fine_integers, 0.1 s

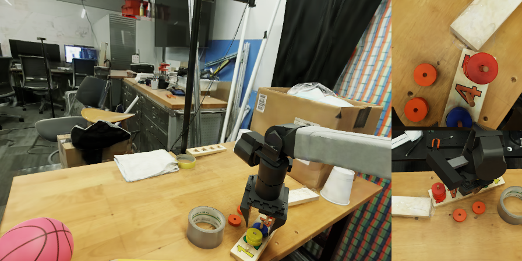R 404 23 29, 20 -28 -94, -81 -59 1, 52. Camera 139 409 409, 80 -51 -32, -51 -85 10
40427,2340,2935,26278,-13293,4587,5166

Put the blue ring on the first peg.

40000,2210,2912,26083,-13353,4627,5133
